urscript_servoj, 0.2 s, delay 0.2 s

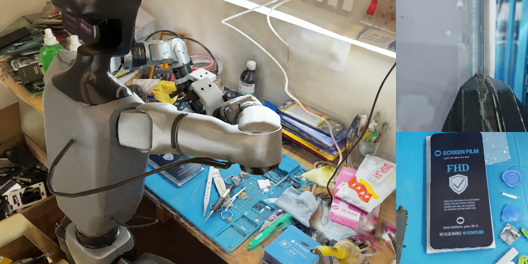R joints -82 -96 82 -41 71 14 33, 186 -57 145, 4 76 -65, 100 -7 -2, 79. L joints -67 46 -51 27 -10 25 -70, 343 93 30, 4 -49 -87, -100 -8 1, 1. Camera -356 -607 752, 55 55 -63, 71 -70 0
servoj([-1.4313, -1.6791, 1.4259, -0.7230, 1.2322, 0.2444, 0.5708]) # right
rq_move(3) # right
servoj([-1.1630, 0.7956, -0.8906, 0.4632, -0.1770, 0.4438, -1.2165]) # left
rq_move(252) # left

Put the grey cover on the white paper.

rq_move(0) # right
servoj([-1.1437, 0.7803, -0.8977, 0.4909, -0.1701, 0.4190, -1.2008]) # left
rq_move(255) # left
